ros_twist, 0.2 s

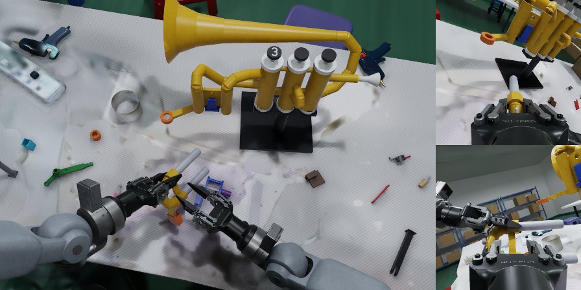R 350 193 169, 40 91 11, 87 -34 -35, 46. L 380 228 188, 74 -47 -49, -25 -86 45, 28. Camera 95 58 1046, 41 9 -91, 21 -98 0

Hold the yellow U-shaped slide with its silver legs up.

right_twist: {linear: {x: -0.030, y: -0.065, z: 0.031}, angular: {x: 0.09, y: 0.19, z: -0.24}}
right_gripper: {position: 0.051}
left_twist: {linear: {x: -0.011, y: -0.009, z: 0.003}, angular: {x: 0.49, y: -0.40, z: -0.33}}
left_gripper: {position: 0.000}
